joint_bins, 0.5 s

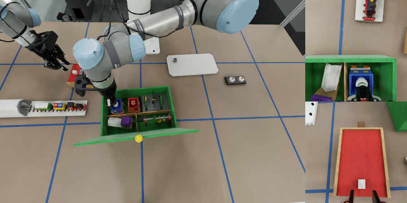R joints 37 -105 115 -40 121 -14, 307 -401 109, 2 34 -94, 100 -6 0, 37. L joints -32 -167 -51 -92 -112 20, 528 -133 124, 0 0 -100, -100 -6 0, 14. Camera 804 7 707, -41 7 -91, 6 100 5

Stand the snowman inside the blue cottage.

128 128 128 128 128 128 110 129 128 133 124 128 127 0
